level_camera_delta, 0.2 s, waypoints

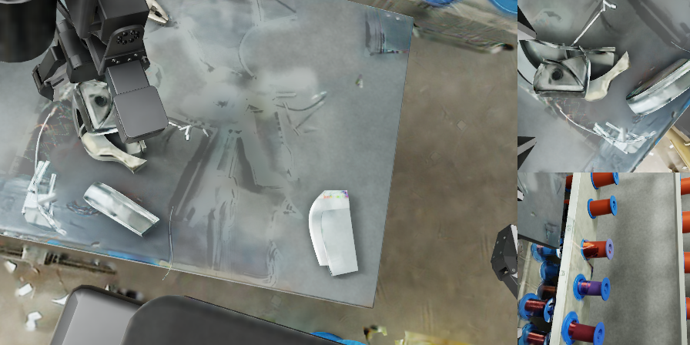R 431 615 91, 3 26 96, 100 1 -3, 107. L -100 724 267, -19 98 -7, -90 -20 -39, 89. Camera 853, 15 97 21, 99 -15 0

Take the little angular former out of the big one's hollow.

L502528499500502501499
